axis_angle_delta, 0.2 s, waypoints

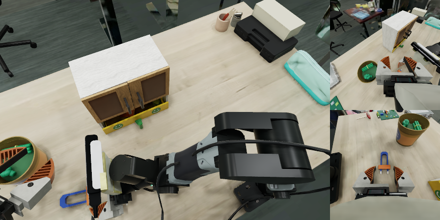R 213 209 25, 22 82 -54, 97 -26 0, 76. L 290 261 215, 56 -65 -51, -76 -65 -1, 61. Camera 66 58 659, 41 -21 -89, -46 -89 0

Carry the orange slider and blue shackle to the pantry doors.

right position: 0.1 1.1 -0.6; rotation: 0.38 -0.17 -0.91 0.3; gripper: 7.7
left position: 0.0 0.0 0.0; rotation: -0.72 -0.67 -0.15 0.1
